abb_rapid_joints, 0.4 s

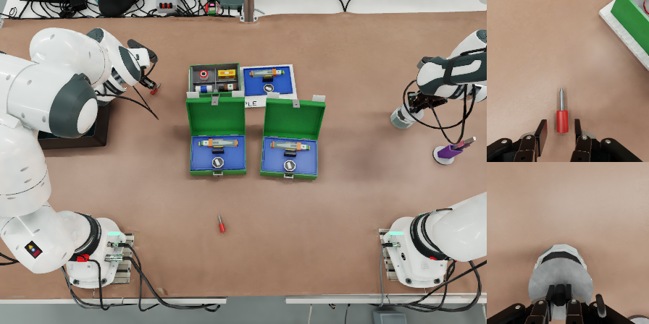R joints 24 5 -33 -146 7 150 -7, 448 -597 96, 0 0 -100, -12 -99 0, 17. L joints -44 31 30 -124 -54 157 64, 592 409 49, 21 -14 -97, -57 -82 0, 35. Camera -99 25 1034, 35 1 -94, 0 -100 -1
T_ROB_R: MoveAbsJ [24.2,4.5,-32.9,-145.8,6.5,149.8,-6.6], vmax, fine, tool0;
T_ROB_R: g_MoveTo 16.9;
T_ROB_L: MoveAbsJ [-44.1,30.6,30.3,-123.8,-53.6,157.3,64.3], vmax, fine, tool0;
T_ROB_L: g_MoveTo 35.3;

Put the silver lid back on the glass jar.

T_ROB_R: MoveAbsJ [24.7,3.8,-33.2,-146.3,5.6,149.7,-5.2], vmax, fine, tool0;
T_ROB_R: g_MoveTo 0.0;
T_ROB_L: g_MoveTo 35.7;
